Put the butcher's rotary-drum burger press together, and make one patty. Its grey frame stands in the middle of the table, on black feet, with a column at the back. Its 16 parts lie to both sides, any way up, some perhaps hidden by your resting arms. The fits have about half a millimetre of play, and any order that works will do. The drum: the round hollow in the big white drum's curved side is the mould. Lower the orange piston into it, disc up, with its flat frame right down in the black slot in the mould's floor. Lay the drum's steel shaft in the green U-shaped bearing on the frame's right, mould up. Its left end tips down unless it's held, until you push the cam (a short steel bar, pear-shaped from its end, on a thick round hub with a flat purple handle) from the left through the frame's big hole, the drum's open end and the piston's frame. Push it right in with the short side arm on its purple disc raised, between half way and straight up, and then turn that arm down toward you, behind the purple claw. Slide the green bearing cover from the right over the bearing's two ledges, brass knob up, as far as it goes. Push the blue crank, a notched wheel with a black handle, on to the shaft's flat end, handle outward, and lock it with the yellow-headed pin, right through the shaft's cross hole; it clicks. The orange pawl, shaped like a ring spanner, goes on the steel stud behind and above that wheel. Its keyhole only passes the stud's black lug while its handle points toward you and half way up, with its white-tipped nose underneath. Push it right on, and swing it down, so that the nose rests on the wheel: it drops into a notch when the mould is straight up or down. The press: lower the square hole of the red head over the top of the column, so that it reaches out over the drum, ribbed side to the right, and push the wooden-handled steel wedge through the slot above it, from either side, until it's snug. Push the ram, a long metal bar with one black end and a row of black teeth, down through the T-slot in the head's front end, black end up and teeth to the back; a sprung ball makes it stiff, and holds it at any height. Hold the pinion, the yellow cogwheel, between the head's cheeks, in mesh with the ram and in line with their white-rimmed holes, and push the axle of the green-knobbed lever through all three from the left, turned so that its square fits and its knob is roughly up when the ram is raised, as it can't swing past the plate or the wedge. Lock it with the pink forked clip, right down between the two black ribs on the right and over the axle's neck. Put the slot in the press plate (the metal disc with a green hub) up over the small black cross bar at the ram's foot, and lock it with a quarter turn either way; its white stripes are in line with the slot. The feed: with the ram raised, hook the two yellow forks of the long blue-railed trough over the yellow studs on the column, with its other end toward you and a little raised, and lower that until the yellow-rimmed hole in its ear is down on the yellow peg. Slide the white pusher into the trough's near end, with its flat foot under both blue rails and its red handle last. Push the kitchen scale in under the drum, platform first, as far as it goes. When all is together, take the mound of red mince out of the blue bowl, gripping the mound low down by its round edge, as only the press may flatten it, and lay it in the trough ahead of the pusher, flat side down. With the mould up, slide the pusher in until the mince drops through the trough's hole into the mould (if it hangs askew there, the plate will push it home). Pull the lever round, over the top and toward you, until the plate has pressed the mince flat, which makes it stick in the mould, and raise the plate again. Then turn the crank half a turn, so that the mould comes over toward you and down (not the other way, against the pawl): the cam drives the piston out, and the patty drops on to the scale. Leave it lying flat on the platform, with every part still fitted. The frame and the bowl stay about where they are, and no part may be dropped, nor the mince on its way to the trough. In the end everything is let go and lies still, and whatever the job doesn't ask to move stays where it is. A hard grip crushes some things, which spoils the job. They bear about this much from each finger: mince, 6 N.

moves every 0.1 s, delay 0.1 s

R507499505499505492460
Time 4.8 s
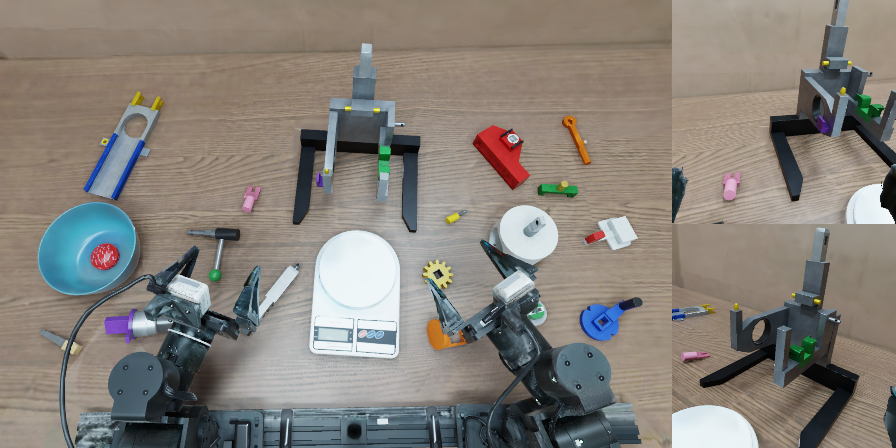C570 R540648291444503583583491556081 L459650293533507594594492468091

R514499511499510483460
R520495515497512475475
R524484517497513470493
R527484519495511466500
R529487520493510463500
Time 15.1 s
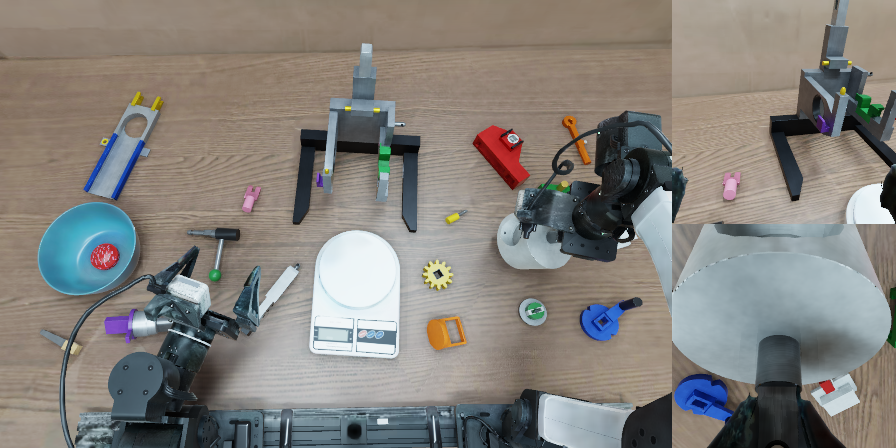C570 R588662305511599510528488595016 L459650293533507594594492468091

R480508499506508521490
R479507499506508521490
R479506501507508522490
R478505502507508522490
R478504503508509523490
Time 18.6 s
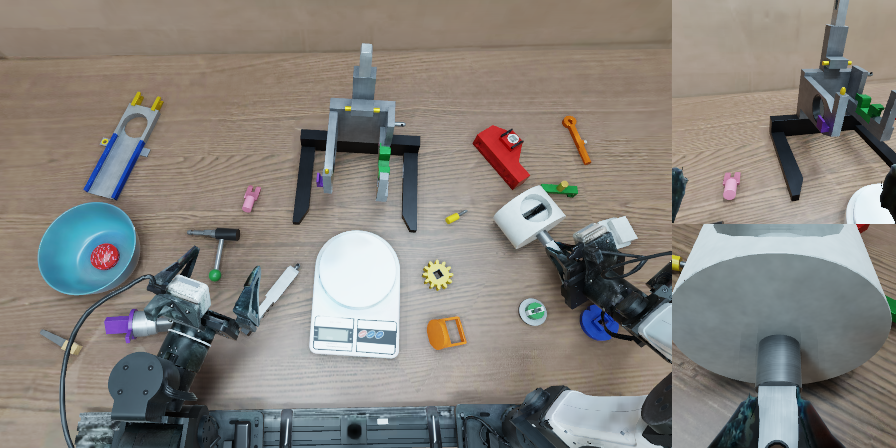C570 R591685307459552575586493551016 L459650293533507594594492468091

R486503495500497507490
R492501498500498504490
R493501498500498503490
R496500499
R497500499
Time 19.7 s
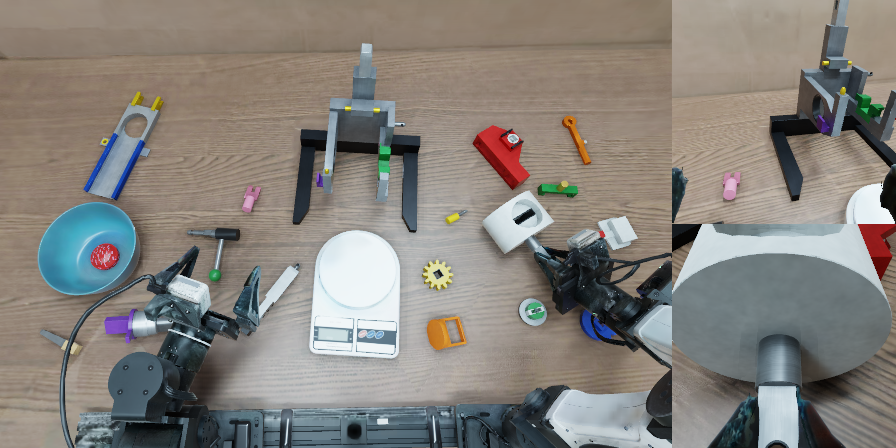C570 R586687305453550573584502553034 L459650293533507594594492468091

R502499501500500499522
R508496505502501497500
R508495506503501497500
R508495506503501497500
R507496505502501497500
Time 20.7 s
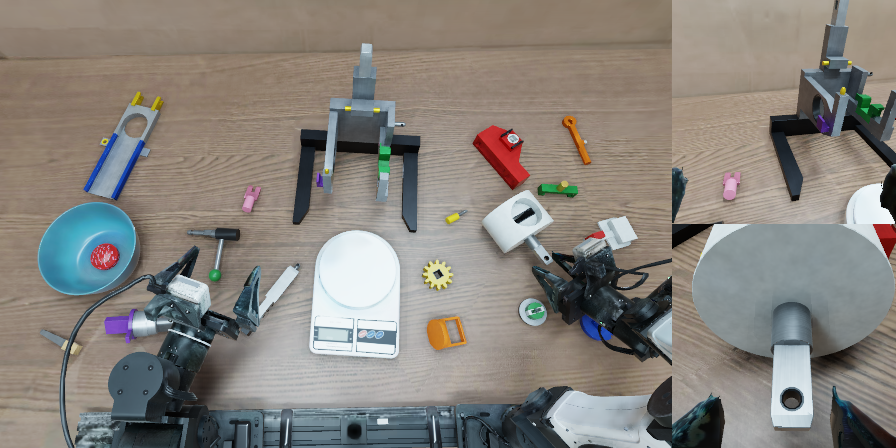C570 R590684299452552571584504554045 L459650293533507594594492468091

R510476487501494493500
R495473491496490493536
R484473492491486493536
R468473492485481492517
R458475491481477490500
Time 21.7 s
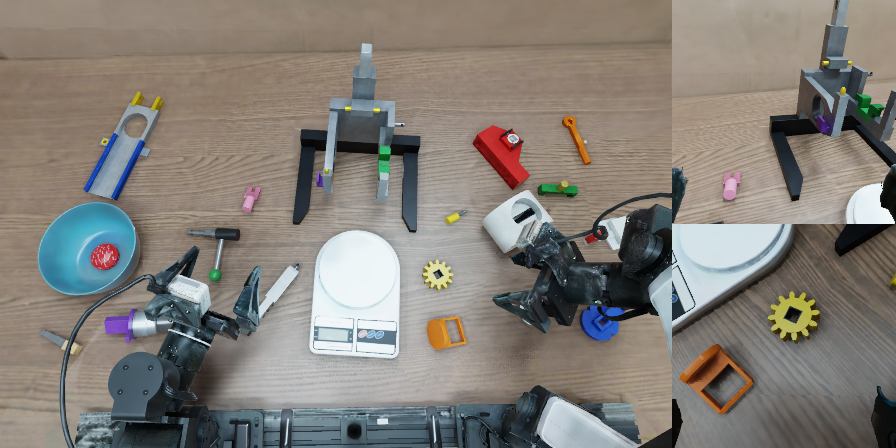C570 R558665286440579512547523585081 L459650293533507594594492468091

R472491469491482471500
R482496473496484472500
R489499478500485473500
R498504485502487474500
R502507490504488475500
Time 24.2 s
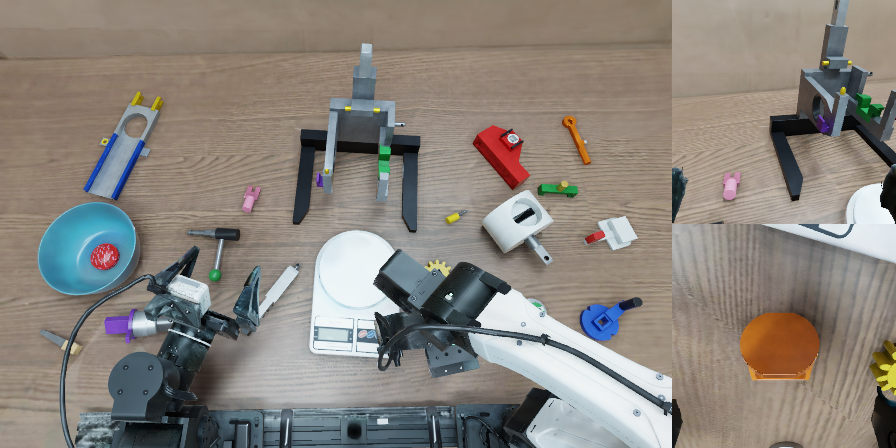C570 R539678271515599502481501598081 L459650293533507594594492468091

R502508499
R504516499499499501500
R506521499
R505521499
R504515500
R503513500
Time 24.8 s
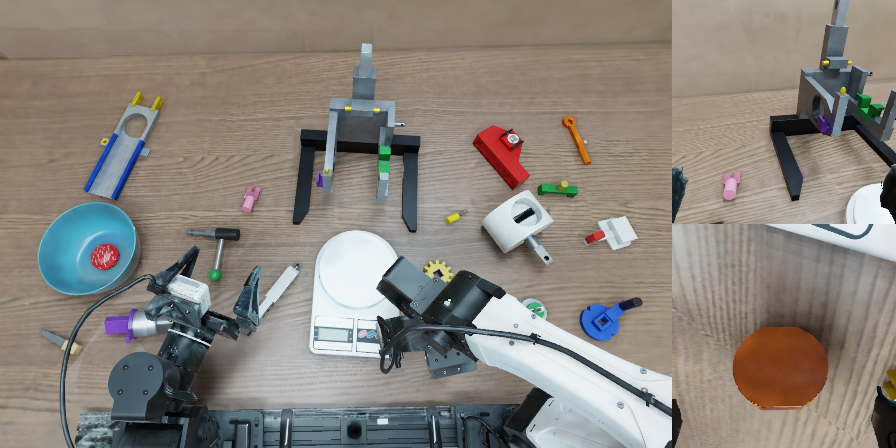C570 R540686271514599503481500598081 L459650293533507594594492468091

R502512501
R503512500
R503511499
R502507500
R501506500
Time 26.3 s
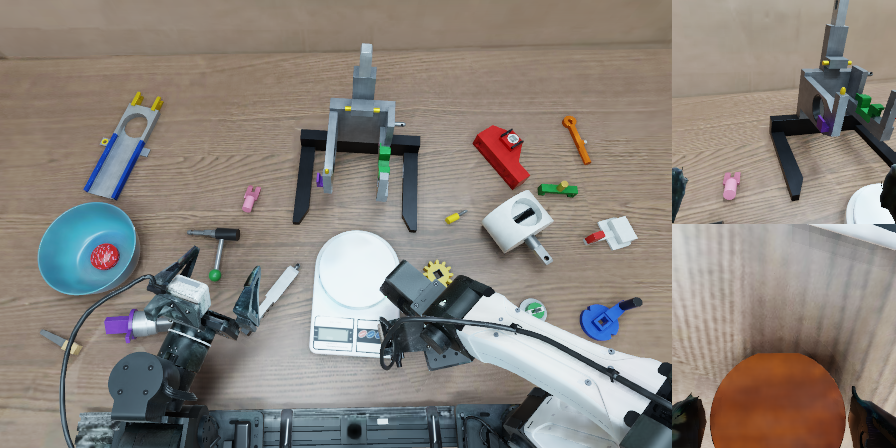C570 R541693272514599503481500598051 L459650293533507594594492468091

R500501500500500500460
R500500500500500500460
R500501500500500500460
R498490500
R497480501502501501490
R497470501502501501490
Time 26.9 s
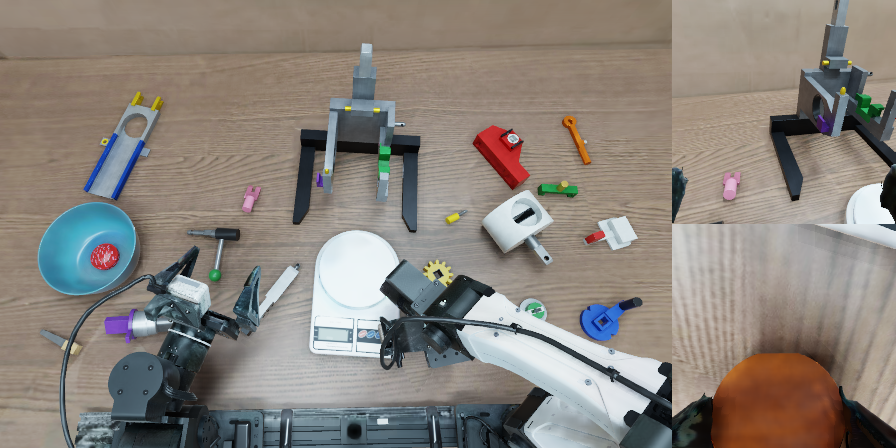C570 R543692270517599500480503598050 L459650293533507594594492468091

R492460507504501503490
R489467510505501504490
R489479510506501505490
R492487507505501504490
R493488506504501503490
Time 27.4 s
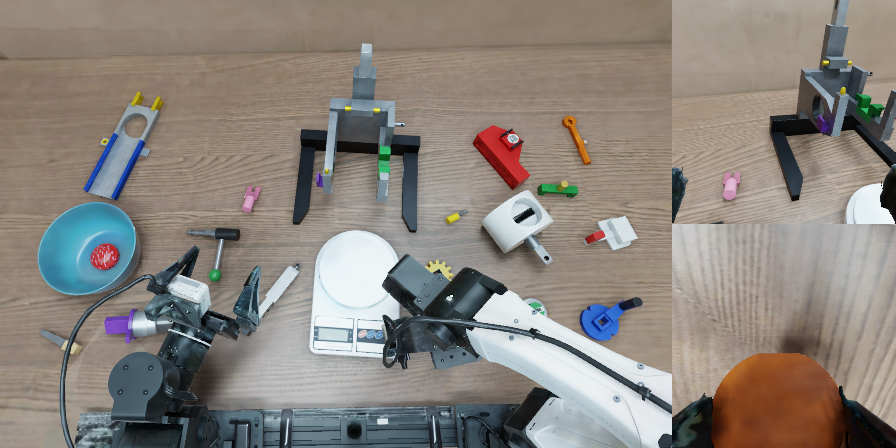C570 R543685270516599500480503598050 L459650293533507594594492468091

R494488505504501503490
R493489505504501503490
R494490506504501503490
R496494504502501502490
R498497501
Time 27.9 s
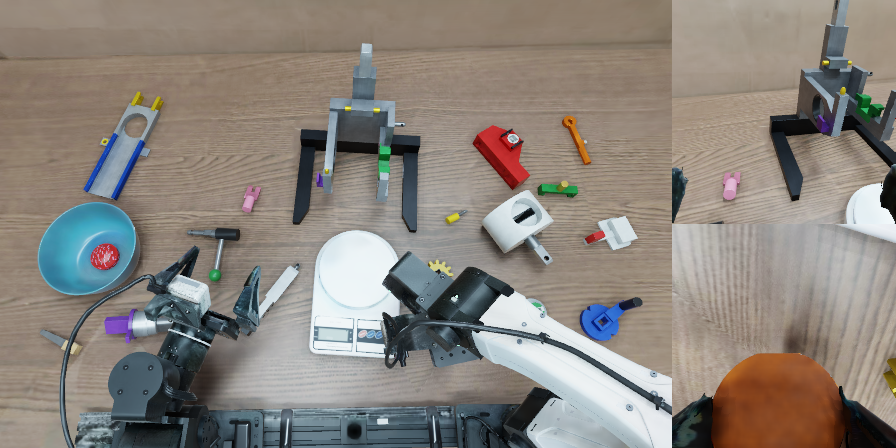C570 R541683272514599503481500598050 L459650293533507594594492468091

hold
hold
hold
R502495500498505506490
R505491500496510512490
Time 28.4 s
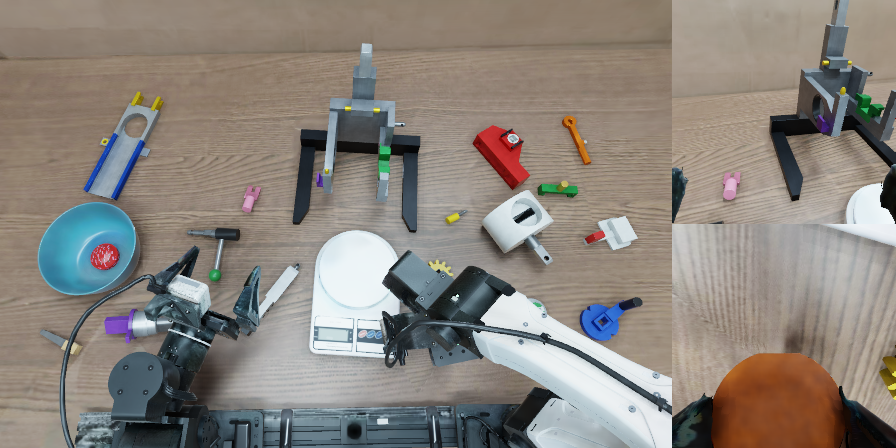C570 R542682271513599502482500598050 L459650293533507594594492468091

R507485504496517519490
R506482505495519522490
R505478510497521525490
R503475516499523528490
R502471524503524529490
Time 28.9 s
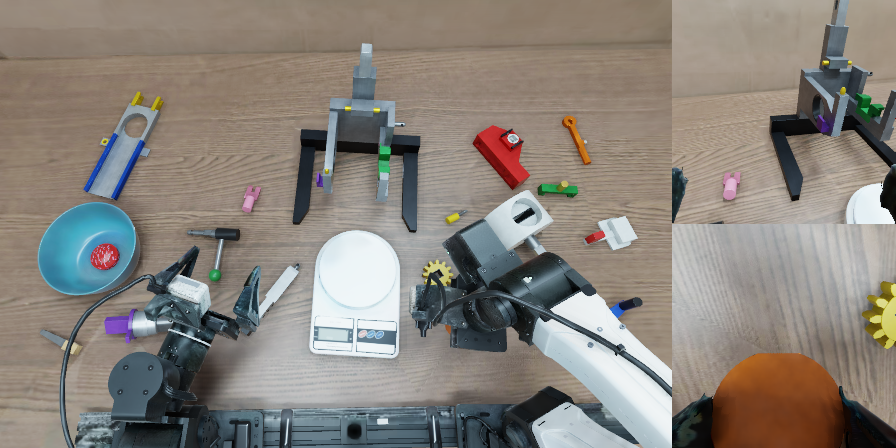C570 R548674277486599502518500598050 L459650293533507594594492468091

R502470528505523530490
R505468533508523529490
R508467537510523529490
R512465543514523529490
R516465544515524529490
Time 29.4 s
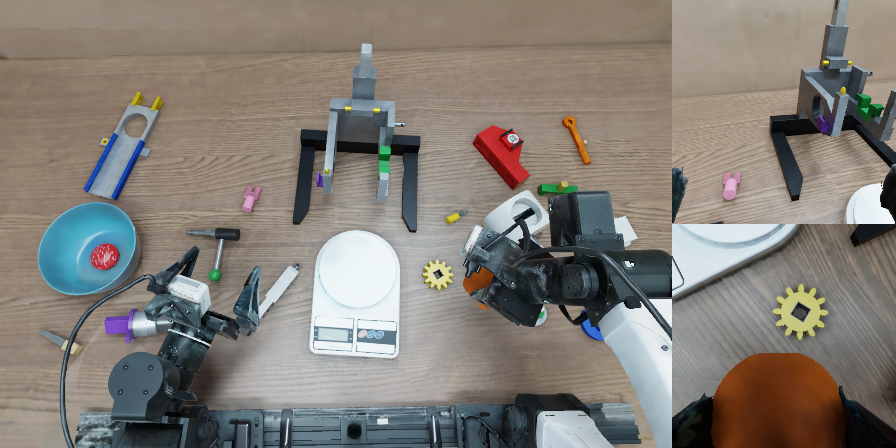C570 R555662291460588526555501584050 L459650293533507594594492468091

R523467545516523528490
R528469546517523527490
R531477543517520524490
R532486538515518523490
R529503528512513519490
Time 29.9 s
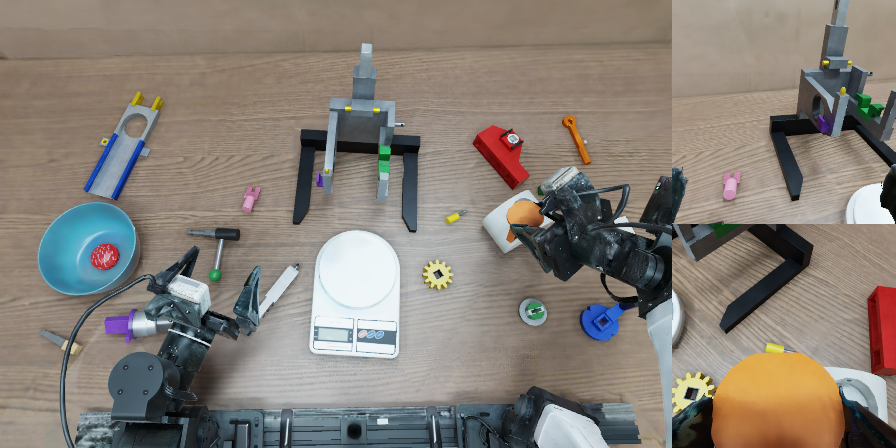C570 R572648313456561566580493560050 L459650293533507594594492468091

R525521520508509516490
R512534509502504512490
R503539502499502510490
R496536497497499508490
R494532495496499507490
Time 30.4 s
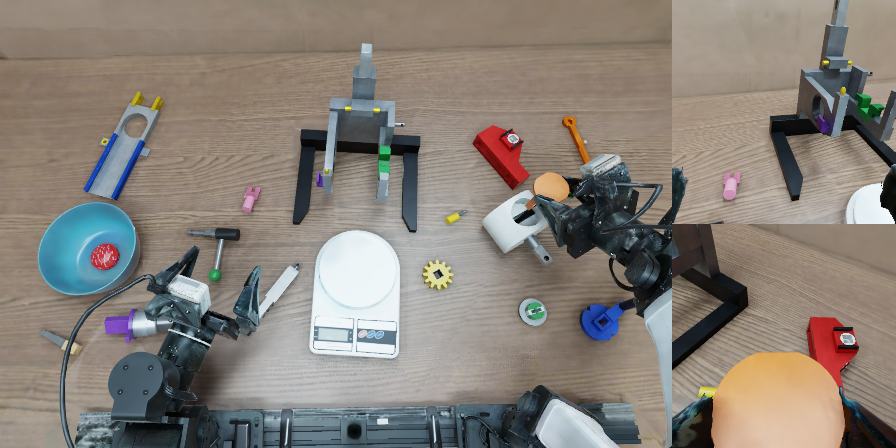C570 R579653320458548577585493551050 L459650293533507594594492468091

R495527495496499505490
R495525495497499504490
R495521495497499504490
R495519494496499505490
R496517494496499504490
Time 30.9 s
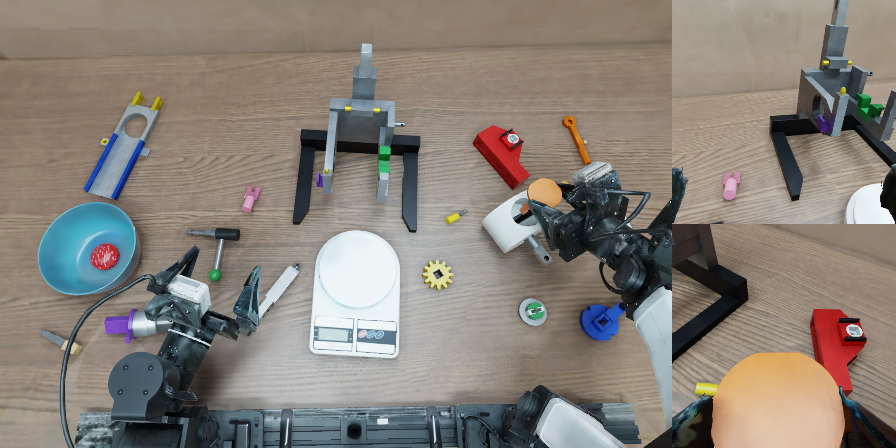C570 R579657320457547577586494551050 L459650293533507594594492468091

R496516495496498504490
R495516495496498504490
R495515495497498504490
R496511495498499503490
R498506497
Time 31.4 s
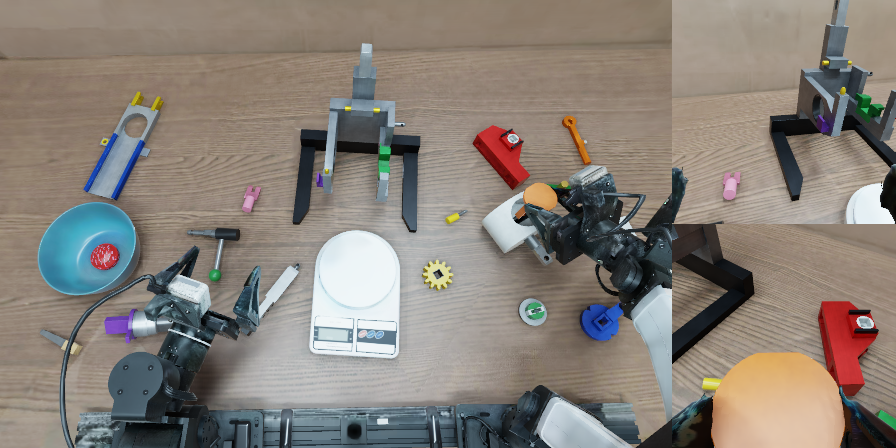C570 R578660319455548575585498552050 L459650293533507594594492468091

R500502499
hold
hold
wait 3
R502507500500501501490
R504513500500502503490
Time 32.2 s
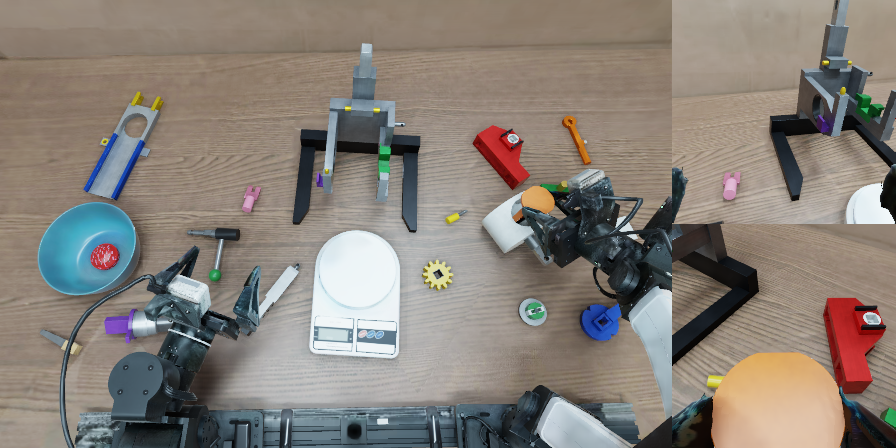C570 R578661319455547576585498552050 L459650293533507594594492468091

R503516499499502504490
R502514499498501503490
R500510500
R500508501
R498508500
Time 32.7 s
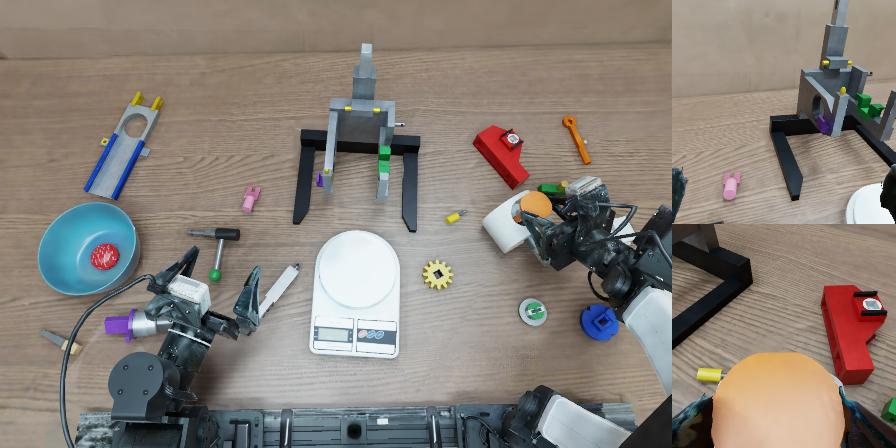C570 R580667319455547576586500551050 L459650293533507594594492468091

R497509499
R497510499
R498512499
R498512500
R498509500
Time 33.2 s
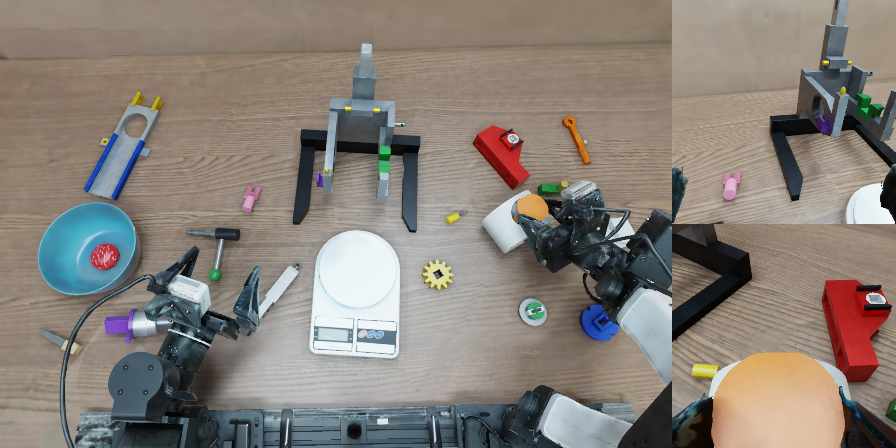C570 R579670319455546576586500551050 L459650293533507594594492468091

R499509500
R499510500
R499509500
R499508499
R500508499
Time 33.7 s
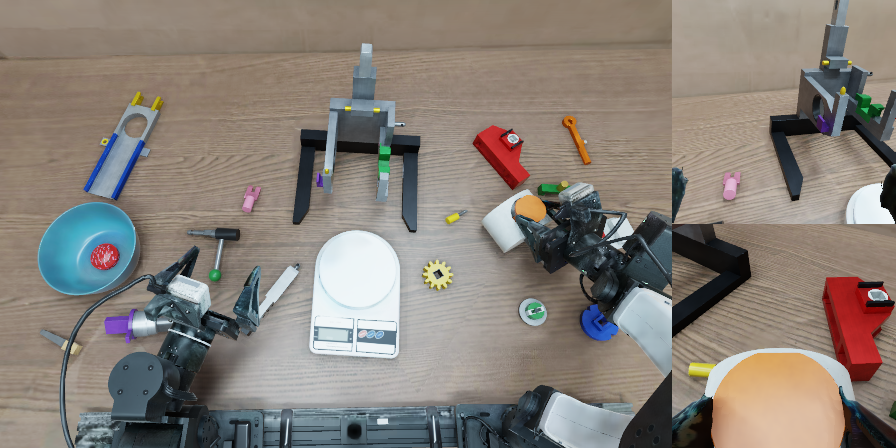C570 R579671320454545577586500551050 L459650293533507594594492468091

R500508499
R499508499
R499508498
R500507498
R500507498
R500507498
R500507498
R500507498
R500506498
R500506498
R500506498
R500506498
R500506498
R500506498
R500506498
R500506498
R500506498
R500505498
R500505499
R501503500497501499490
R500503500497501499490
R500501501497501498490
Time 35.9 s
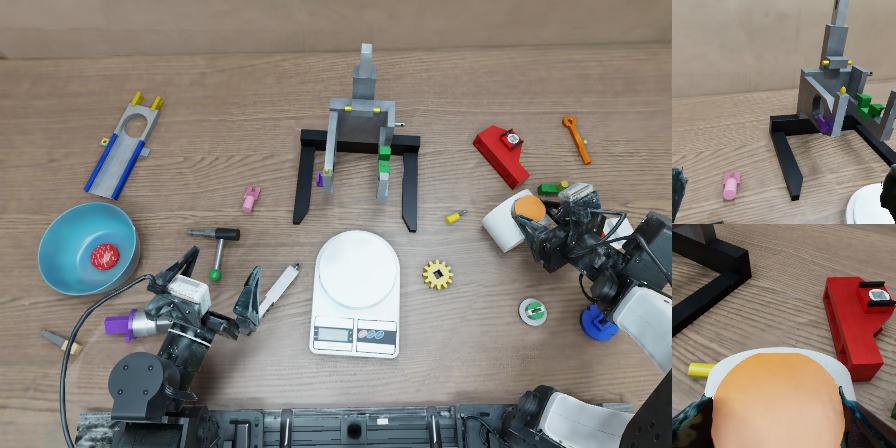C570 R579672320454545577586500551050 L459650293533507594594492468091

R501501501
R502498502
R501498502
R501499502
R501499502
R501500502
R501500502
R501501502
R501501502
R501501501
R501501501
R501501501
R501501502
R501501502
R501501501
hold
R501501501
R501501502
R501501502
R501501501
R501501501
R501501501500501500526
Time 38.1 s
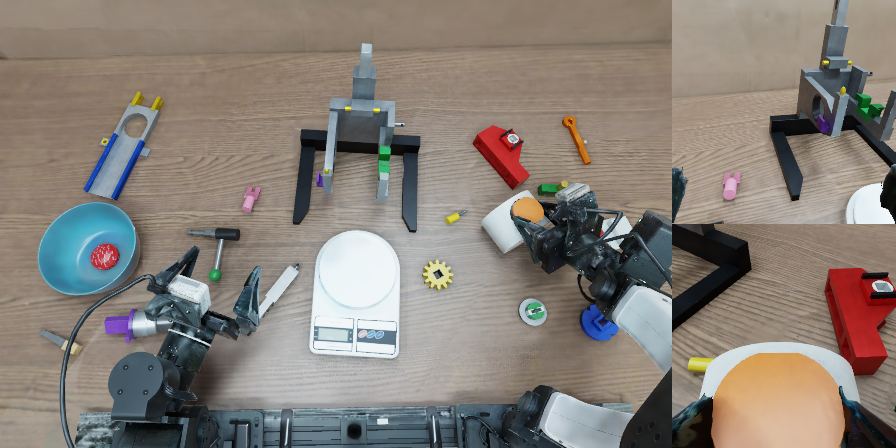C570 R579673320455547576586501551050 L459650293533507594594491468091

R501501502500501500526
R501501501500500500521
R499496500
R499495500
R499495500
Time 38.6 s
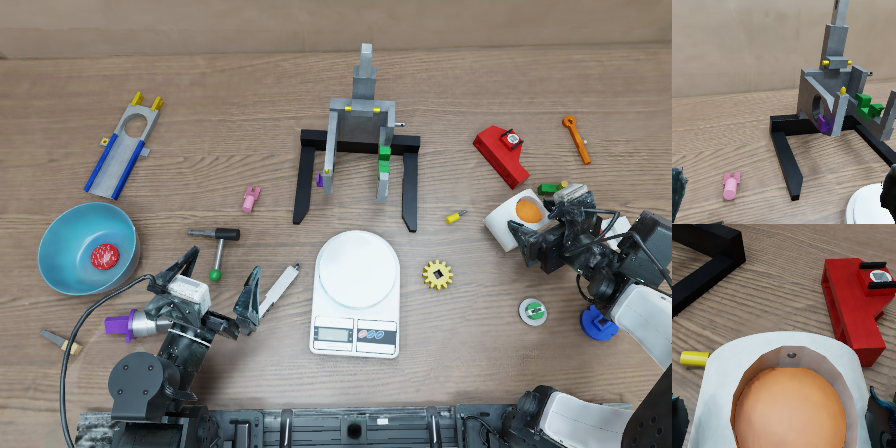C570 R580675320457549575587501550075 L459650293533507594594491468091

R503488493505497499500 L493499500496499504465
R508480486508495496500 L486498501492498507465
R513475481506497496500 L475498501486495507484
R517472481505499496500 L470495500483494506500
R517469485501503499500 L465499498478491501500
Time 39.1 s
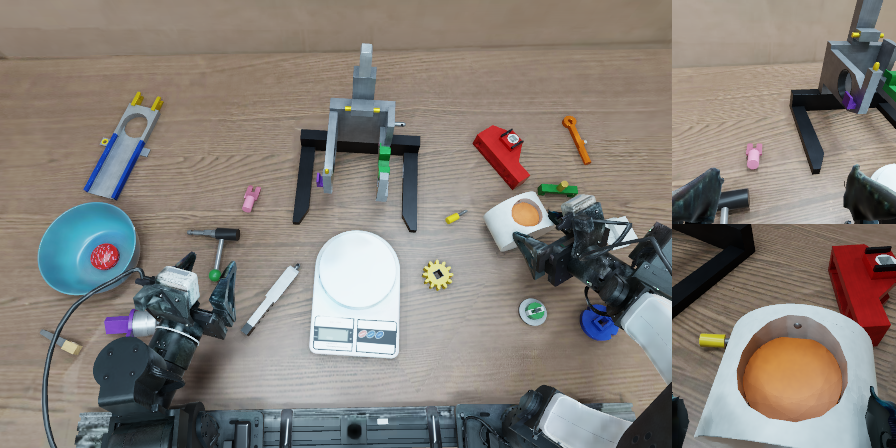C570 R582674310455553572587509548075 L448654293520532593598489483057

R516465490497505500500 L463501497475490497500
R511463500496506500515 L462503496476489492500
R510466509495507498515 L462503496477489488500
R508473512490511498507 L464504494479489485500
R506478513485515500500 L465504493480489483500
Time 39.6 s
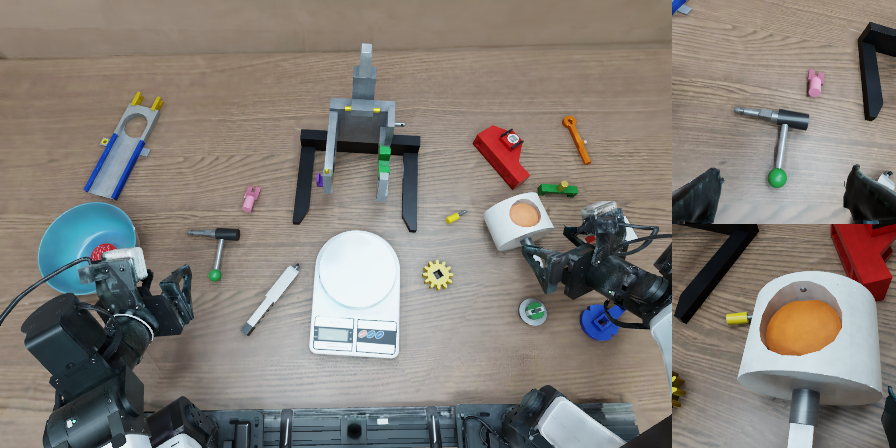C570 R582669306456562564589523539089 L432660289510564576595471512057

R503478515483518499500 L467504492482488481500
R501478516483521498500 L467505491484487480500
R499478516485521496500 L467506490485487478500
R499478516487522496500 L468507489487486477500
R502478515491521495500 L468508489488486476500
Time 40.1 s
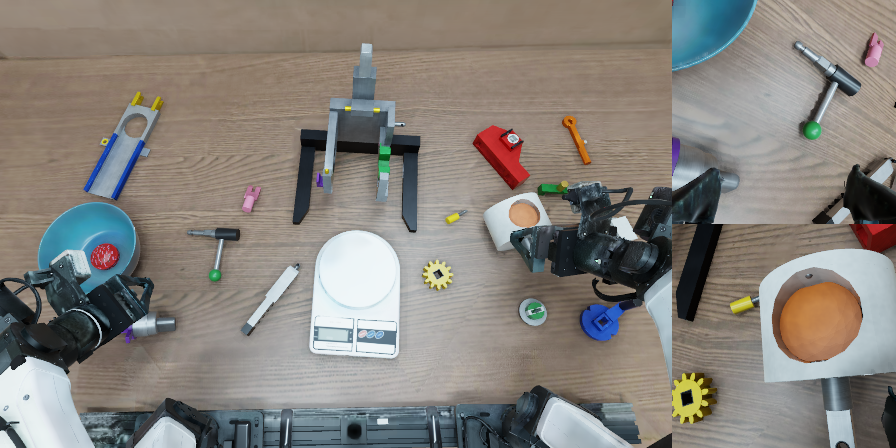C570 R577667308465580548594532514089 L419667282521581555573450546057

R504479515493521495500 L470509488489486475500
R506481513495521494500 L470511487491486474500
R506482513496521494500 L470512486492486474500
R507483511496521494500 L472514485493486474500
R507483511497521494500 L472515485495487475500
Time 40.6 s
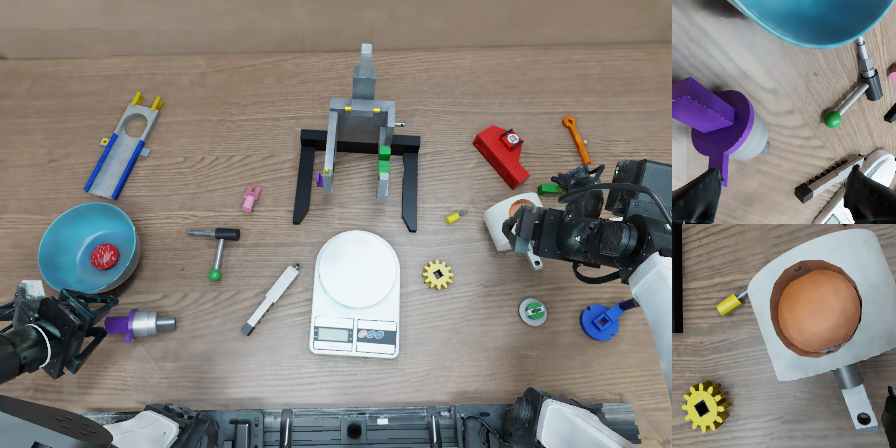C570 R575666309480589540596527488089 L407675274543578545536439571057

R506483511498520493500 L475515487497488478500
R506483511499520493500 L476515489498489480500
R507482511501519492500 L480512492500491485500
R508482511502519492500 L481511495501493488500
R508482511502519492500 L488505498502496493500
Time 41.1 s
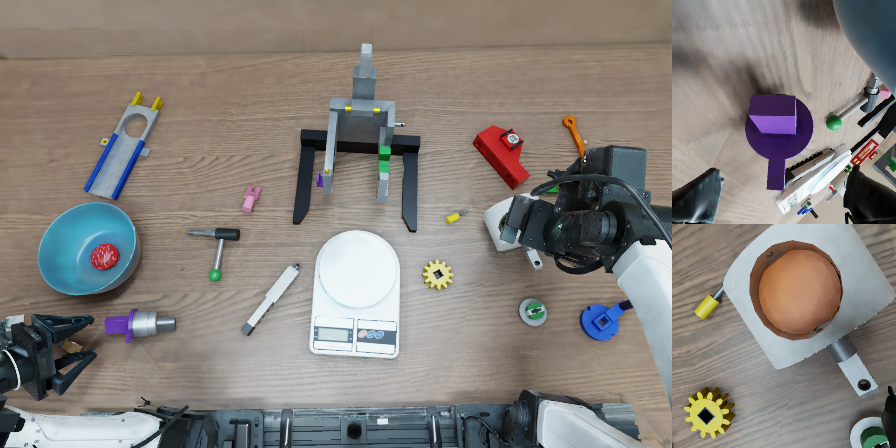C570 R574665308496594533592516465089 L398683268557567548506439579057

R508482512503519492500 L493501501502498497500
R508482512504518492500 L496498502503499499500
R508482511505518492500 L496497503
R508482512506518491500 L497497503
R508482512507518491500 L497498502
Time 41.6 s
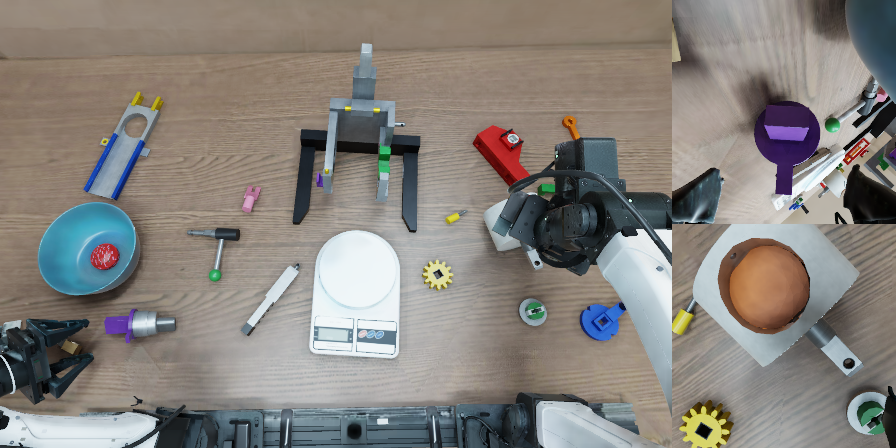C570 R575664307509596528586507449089 L397683268558566548505438579057

R508482513507518490500 L498499502
R509482513508518490500 L498500501
R508482515509518490500 L499499501
R508482514510517490500
R508482516511518489500
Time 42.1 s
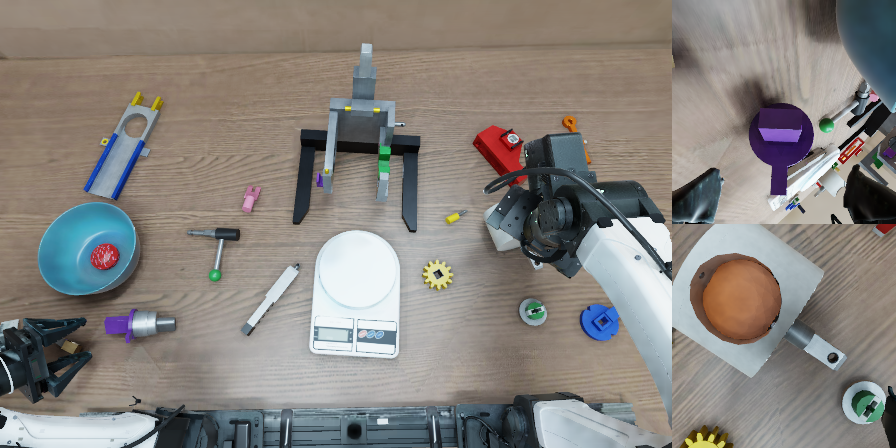C570 R576664307527593525574496433089 L397682268558564550503437577057

R508482516512518489500
R508483518515519487500
R508483519516521486500
R503486522518519486500
R499488526519518486500
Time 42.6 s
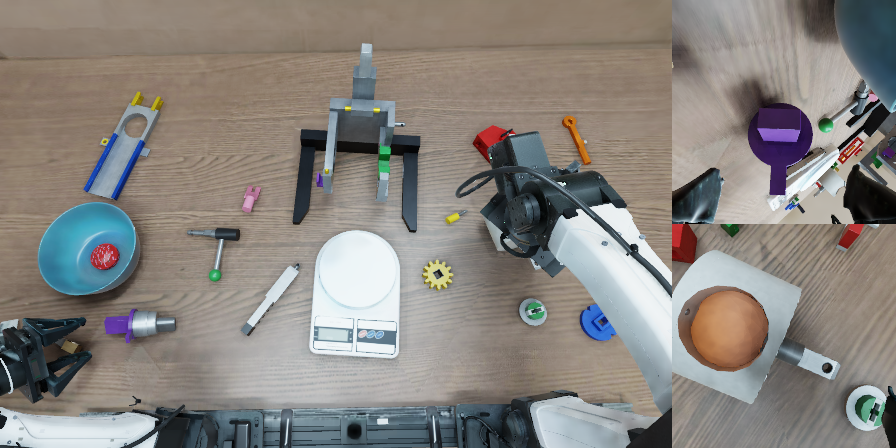C570 R576665310546586524559491420089 L397682268558564550503437577057

R495491526518513489500
R492492527517509491500
R495488522515506495500
R499485518513504497500
R501483516511503498500
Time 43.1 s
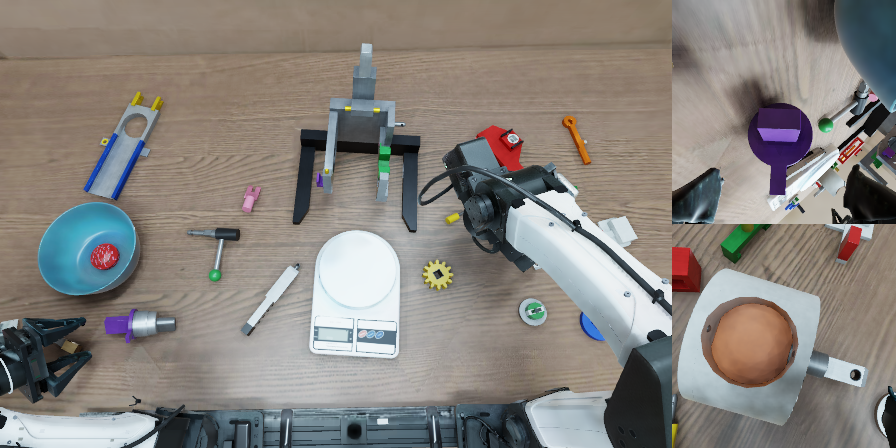C570 R573667313555579527552493415089 L397682268558564550503437577057

R501484514509502499500
R500485514509501499500
R500485514508501499500
R500487511507501499500
R500490508505501500500
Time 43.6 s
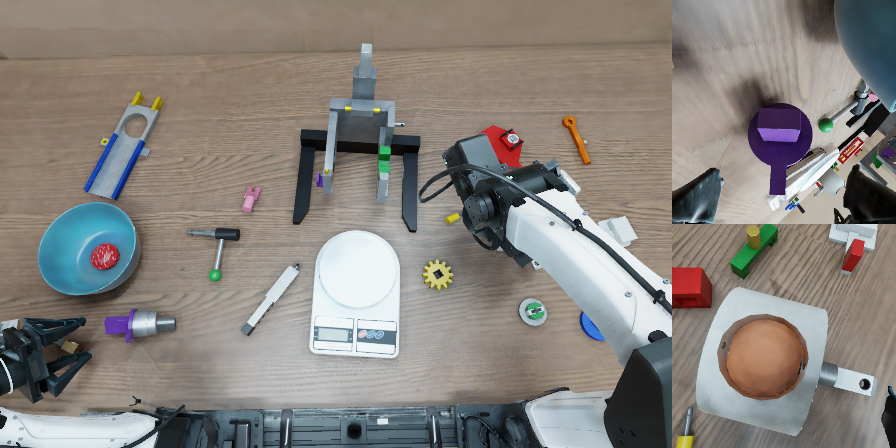C570 R573665316556577531551497414089 L397682268558564550503437577057

R500495504
R499496502
R499498501
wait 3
R500499502503508499500 L506505504501500500500
R500500503506516498500 L511509509503500499500
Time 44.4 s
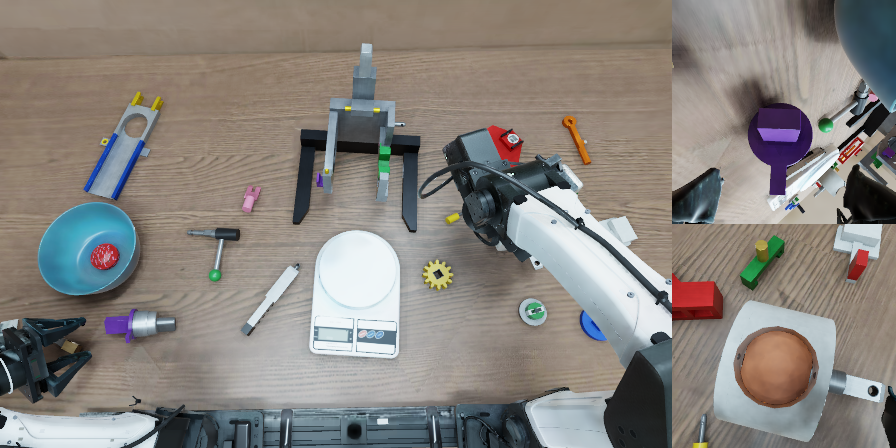C570 R573663317556576533549501413089 L397683268558564550504437577057

R500504503505519496500 L516514512
R501511501503519495500 L521516514502499497500
R503513500500514494500 L522516515
R504513500497510493500 L522515515500499497500
R509516500496506494500 L519514513500500498500
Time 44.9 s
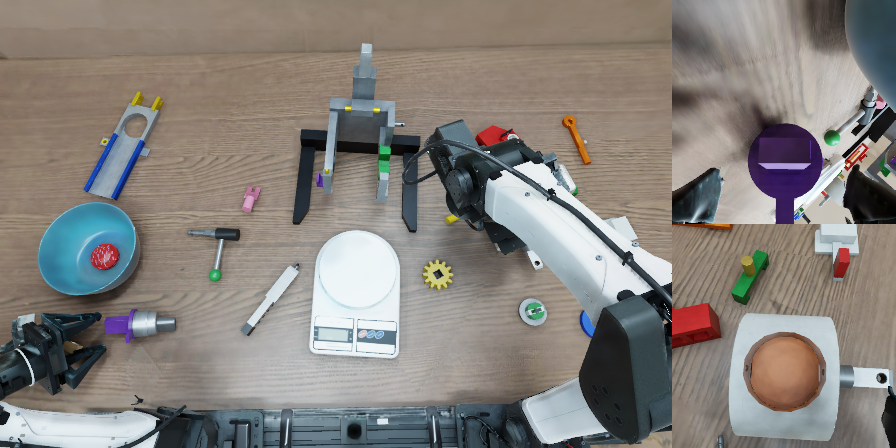C570 R573664319566572523532501405089 L401689272556565552506435575057

R514520501497504496500 L518512511
R517521501497503497500 L514507508
R521524497494502497500 L511504505
R523529493491501496500 L509502503
R523531491490499496500 L509502502
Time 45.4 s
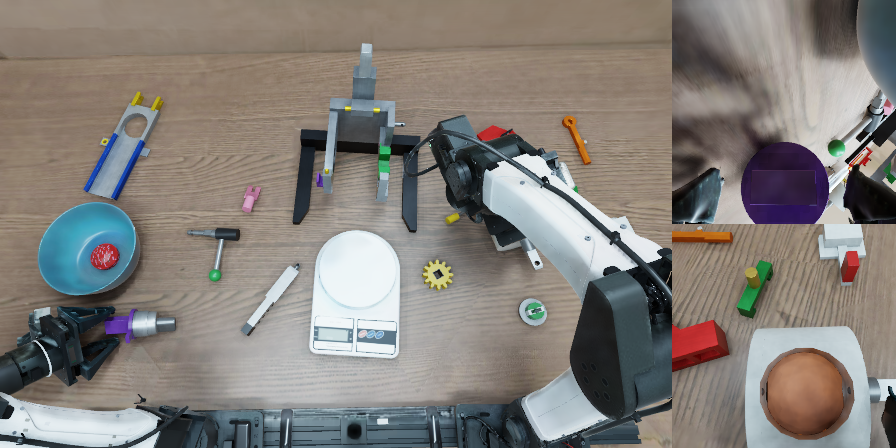C570 R577668323567570525527508404089 L403691275556565552506435575057

R520530491490499497500 L509502502
R519528490491500497500 L509502502
R514523490491500497500 L506502502
R511520487490499497500 L503501502
R508520487490499498500
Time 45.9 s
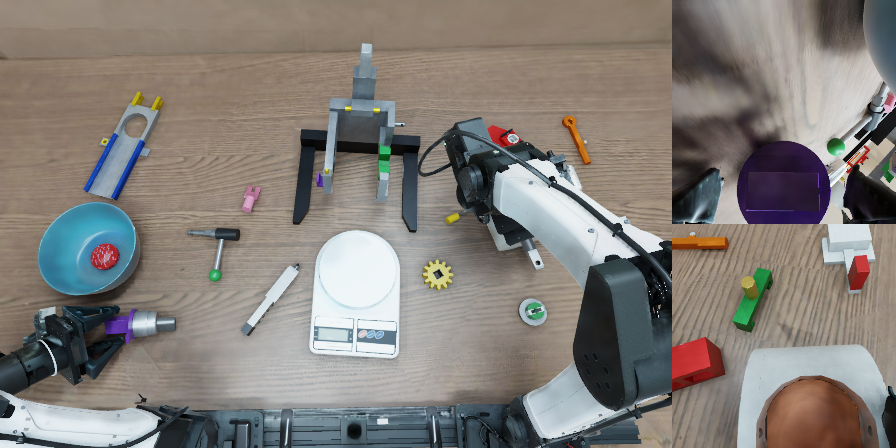C570 R580671324568569525527508404089 L405692275557564552504435575057

R507520486490499498500
R507519486490500499500
R507520486490500499500
R505519487491500500500
R501517489493500501500
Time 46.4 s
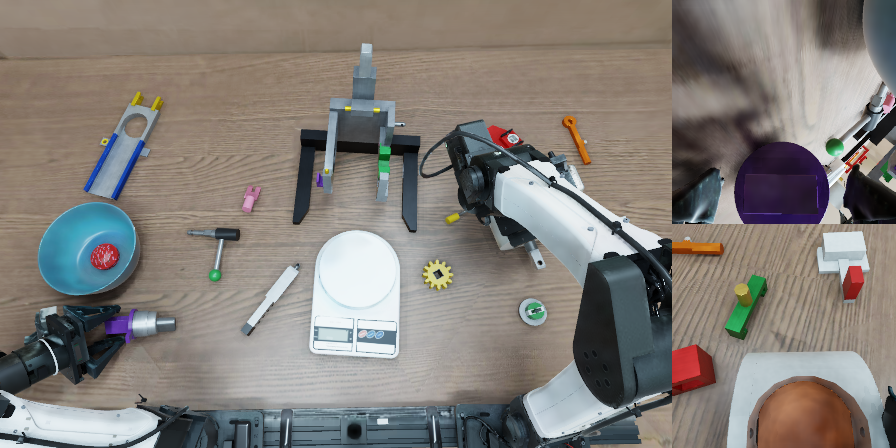C570 R583671323572566523528503404089 L405692275557563552504435575057

R497515492495500504500
R495515494496501505500
R494514495497501506500
R494514496497501506500
R493513495497501507500
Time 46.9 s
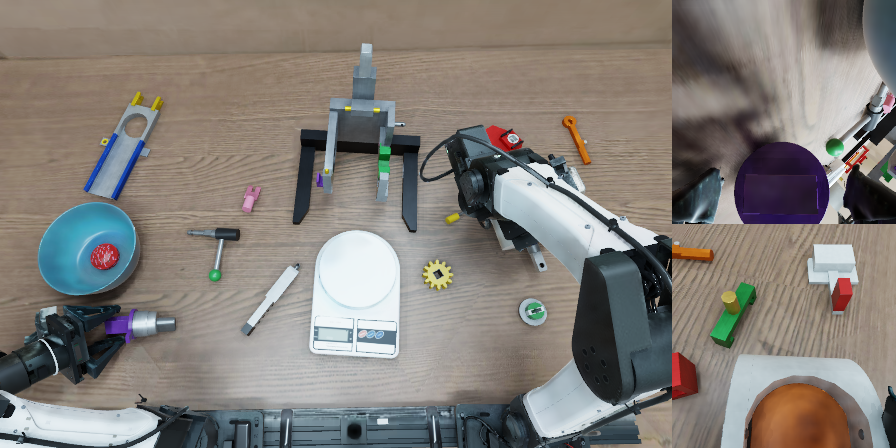C570 R584672322573564522529500404089 L405692275557563552504435575056

R493514495497501507500
R493513496498501507500
R493513496498501507500
R493513496497501507500
R493513496497501507500
R492513496498501507500
R492513497498501507500
R492513497498501507500
R492513497498501507500
R492513497498501507500
R492512497498501507500
R489507498500501506500
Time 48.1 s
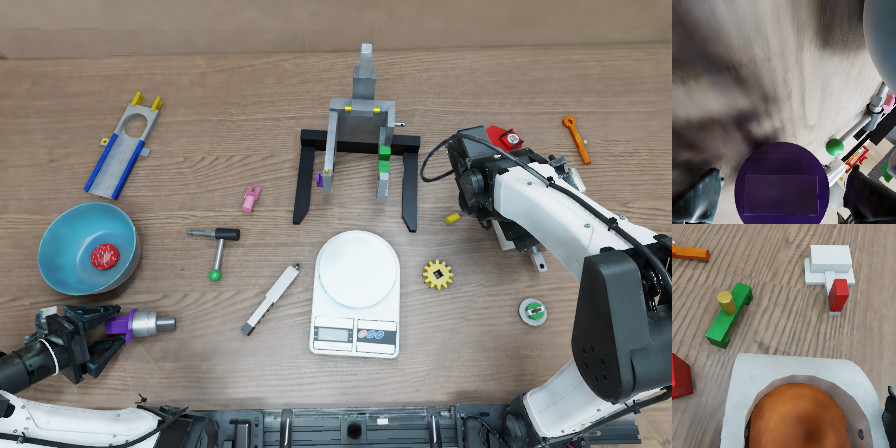C570 R585672322574564521528499404089 L405692275557563552504435575056

R487501499502501504500
R486494499503501503500
R485486500504501501500
R483482503505501501500
R482478507507501501500
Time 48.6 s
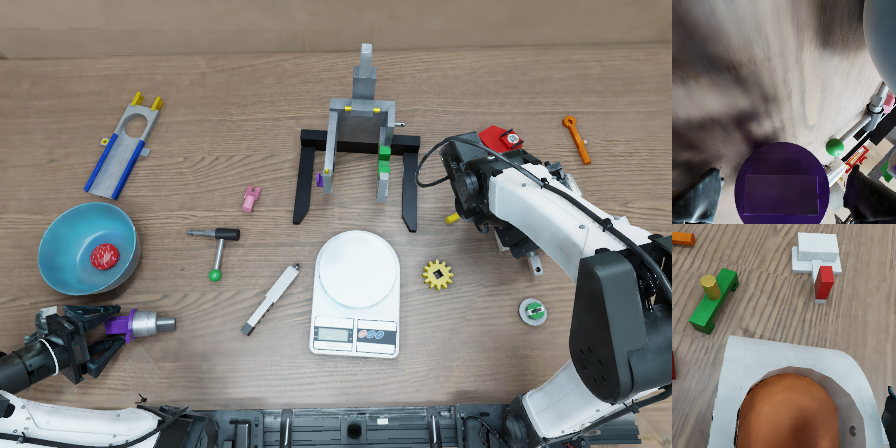C570 R581673318572567516527494404090 L405692275557563552504435575056

R485473510508500499500
R487471510508499497500
R492474511508499497500
R495477512508499497500
R499478512508499497500
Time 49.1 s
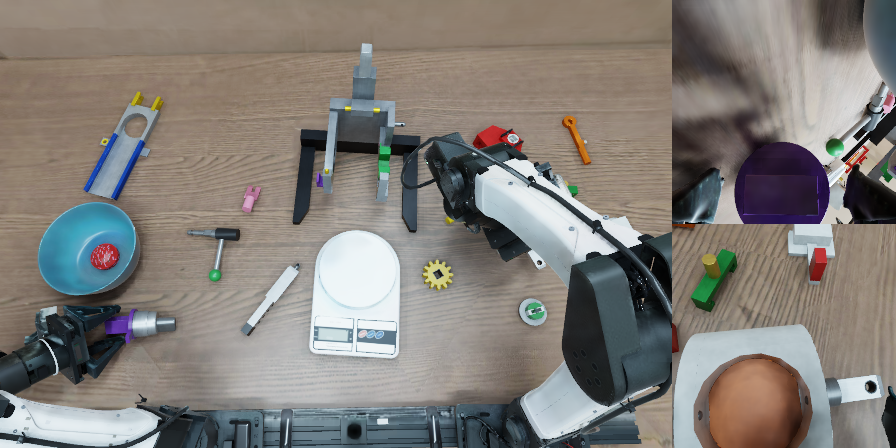C570 R577671317571568516527493404090 L405692275557563552504435575056

R499479513508499497500
R498479513508499497500
R499479513508499497500
R499481511507499496500
R500486507505499497500
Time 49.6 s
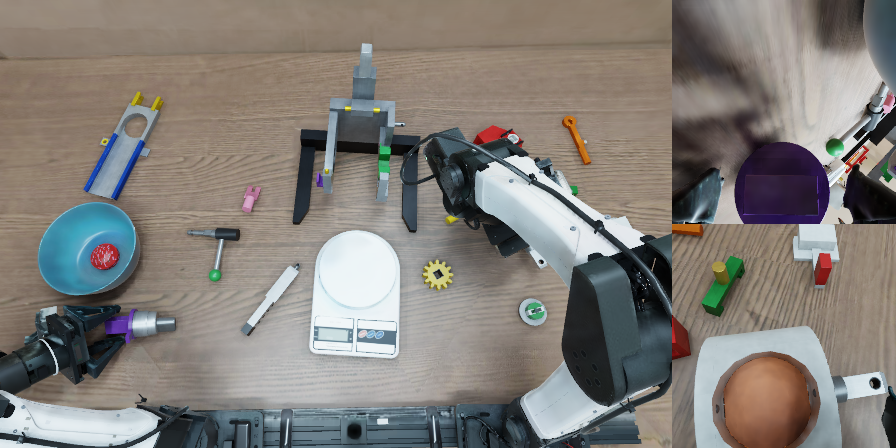C570 R577668319572567518528496404090 L405692275557563552504435575056

R500490504504499498500
R501493502503500499500
R500494501
R500495501
R499496501
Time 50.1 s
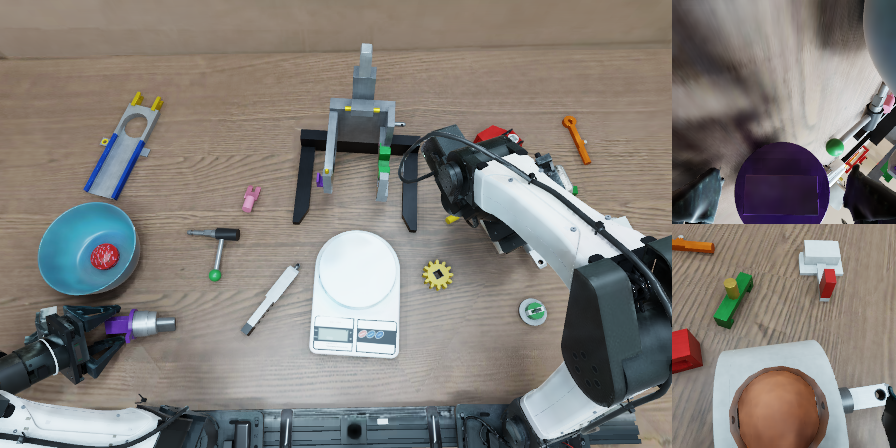C570 R577666320573565520528498404090 L405692275557563552504435575056

R499498500
hold
hold
hold
R499504498498496502500
R498507496495493503500
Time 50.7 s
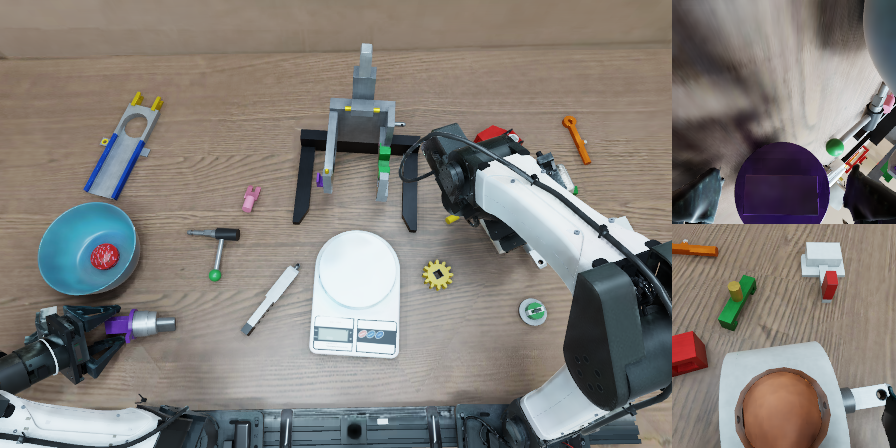C570 R577665320573565521528500404090 L405692275557563552504435575056

R498510493494491503500
R499517489491490503500
R499519489491490503500
R499518490492491503500
R501517491493493502500
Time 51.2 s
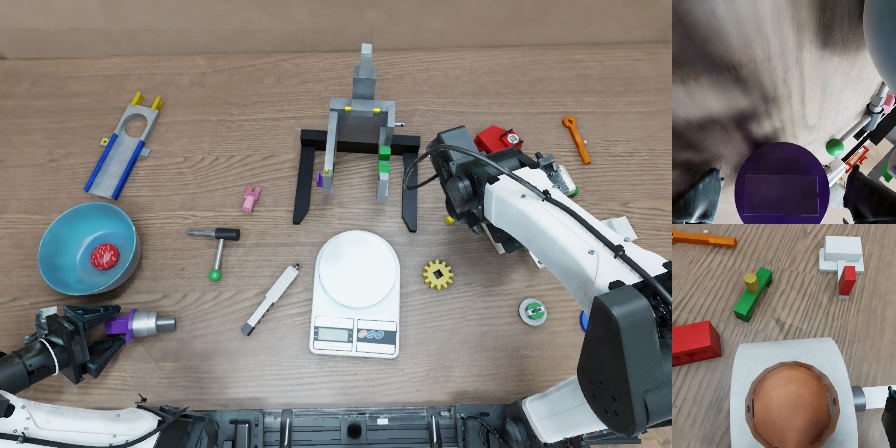C570 R575666320568567529537503407090 L405692275557563552504435575056

R504517492493495502500
R506518493493496501500
R507518493493497501500
R511520494493498500500
R512520494493499500500
